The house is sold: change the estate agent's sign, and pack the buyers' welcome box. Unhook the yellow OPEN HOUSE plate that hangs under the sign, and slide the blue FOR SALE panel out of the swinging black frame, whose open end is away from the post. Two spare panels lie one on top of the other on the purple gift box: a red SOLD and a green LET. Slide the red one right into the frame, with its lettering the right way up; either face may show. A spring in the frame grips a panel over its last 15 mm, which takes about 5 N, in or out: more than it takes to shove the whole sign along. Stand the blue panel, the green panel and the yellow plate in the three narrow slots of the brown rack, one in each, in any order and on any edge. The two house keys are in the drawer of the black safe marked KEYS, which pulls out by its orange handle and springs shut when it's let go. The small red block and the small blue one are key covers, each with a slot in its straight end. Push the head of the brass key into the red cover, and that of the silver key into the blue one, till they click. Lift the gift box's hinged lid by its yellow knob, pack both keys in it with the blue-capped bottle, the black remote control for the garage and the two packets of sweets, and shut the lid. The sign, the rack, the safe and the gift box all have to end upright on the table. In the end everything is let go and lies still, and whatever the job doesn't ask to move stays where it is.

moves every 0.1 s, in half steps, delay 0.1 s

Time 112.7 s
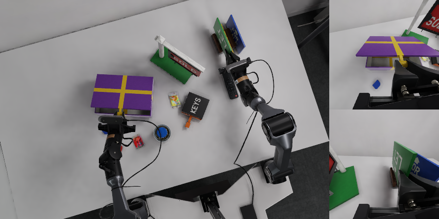C583 R557844354464521591593500537006 L449824286504567574600500495020

R500520500 L503422547516500501500
R500518500 L504430545515500500500
R500520500 L504438551513500499500
R500522500 L503440557513500499500
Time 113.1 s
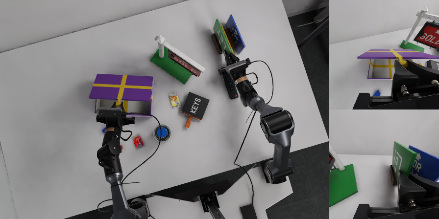C583 R558847354464521591593500537006 L449812295504561579600500495020

R500522500 L504446553513500499500
R499514502 L503454557513500499500
R498504501 L502458565513500499500
L503462563513498499500
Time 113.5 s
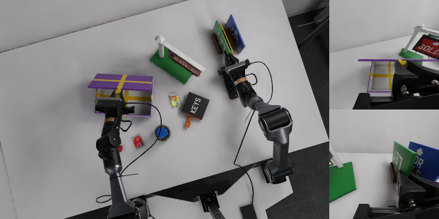C583 R558850354464521591593500537006 L450805306505555583600500495020

R498496501 L504468568513498499500
R498496501 L504474574515498500500
R498496501 L503478570515498500500
R498496501 L502484573515498500500
